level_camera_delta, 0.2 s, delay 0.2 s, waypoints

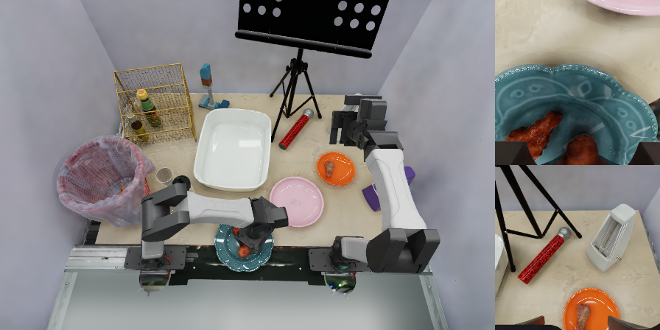R 308 724 507, 0 67 75, 100 1 -1, 74. L -7 936 203, 0 100 0, 80 0 -60, 35. Camera 954, 0 87 49, 100 0 0

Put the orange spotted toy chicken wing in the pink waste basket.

R500500500500500500500 L504476502501500500465
